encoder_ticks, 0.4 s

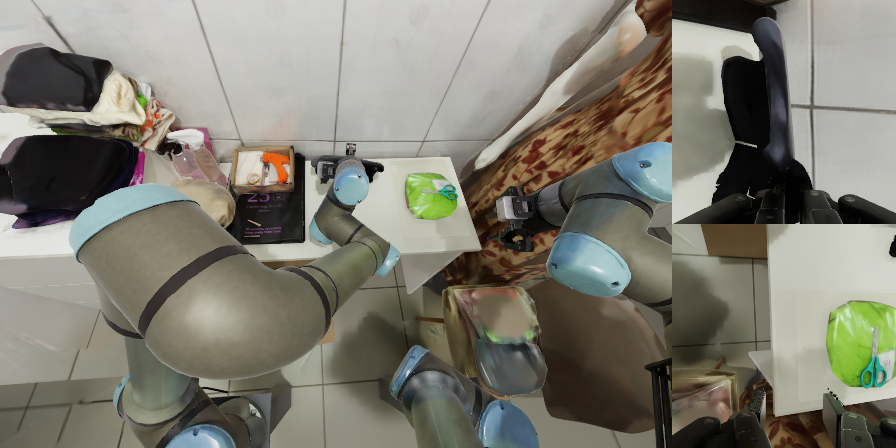R joints 52 -113 122 -111 -81 56, 399 -361 263, 26 0 -96, 96 -4 26, 46. L joints 46 -58 105 -183 -62 66, 706 -52 152, 79 -10 -61, 61 -8 79, 10. Camera 144 48 798, 46 -6 -89, -6 -100 3
2640,759,3437,787,1123,2684,46,2570,1386,3239,-29,1341,2798,10

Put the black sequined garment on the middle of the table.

2640,759,3437,787,1123,2684,46,2551,1389,3284,-78,1358,2786,0
